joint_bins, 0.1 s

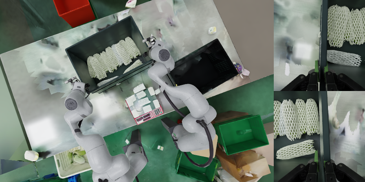R joints -15 33 25 -77 -18 133 8, 821 -202 324, 46 4 -89, 9 -100 0, 12. L joints 24 19 -16 -95 2 138 0, 748 388 332, 44 2 -90, 17 -98 6, 12. Camera 493 22 1355, 6 -2 -100, -37 -93 -1

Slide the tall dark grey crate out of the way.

128 127 128 127 128 128 129 0 129 128 127 129 126 127 129 0
